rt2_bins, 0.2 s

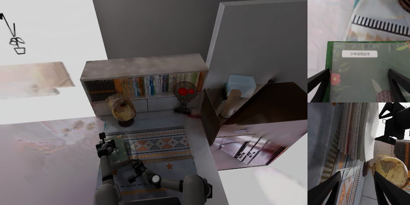R 400 126 73, 68 66 -31, 22 22 95, 51. L 566 332 75, 66 16 -73, 25 -97 2, 89. Camera -113 -13 1204, 70 -4 -71, -8 -100 -3

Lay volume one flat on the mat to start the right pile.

0 127 128 127 128 129 129 113 123 117 128 128 128 128 2
